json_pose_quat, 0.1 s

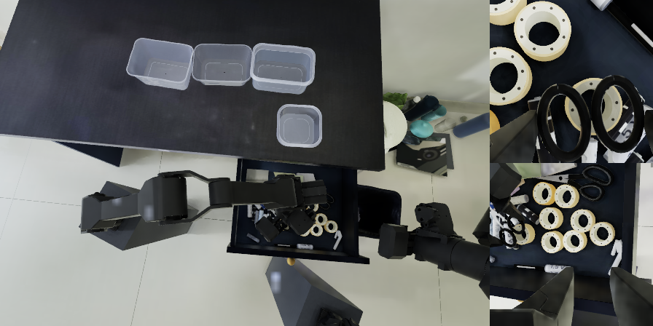R 258 -320 101, 6 38 -92, 34 -87 -34, 19. L 197 -133 -94, -23 -34 -91, -91 40 9, 53. Camera 148 -13 675, 20 10 -98, 44 -90 0
{"right": {"position": [0.258, -0.320, 0.101], "rotation": [0.189, -0.966, -0.164, -0.062], "gripper": 0.019}, "left": {"position": [0.197, -0.133, -0.094], "rotation": [0.194, 0.543, -0.813, 0.077], "gripper": 0.053}}

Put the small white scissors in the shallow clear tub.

{"left": {"position": [0.203, -0.121, -0.029], "rotation": [0.191, 0.559, -0.802, 0.083], "gripper": 0.012}}
